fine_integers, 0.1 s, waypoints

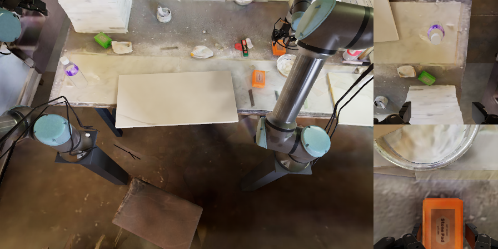R 647 -521 30, -1 0 -100, 1 100 0, 68. L 372 561 424, 48 0 -88, 0 100 0, 88. Camera -311 -25 1015, 41 1 -91, 4 -100 1
64692,-52073,3049,-126,-31310,19,6817,37233,56127,42391,-53,26375,-38,8759

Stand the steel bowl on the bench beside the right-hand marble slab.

64812,-52079,5438,-80,-31399,31,3170,37234,56127,42393,-52,26374,-38,8760
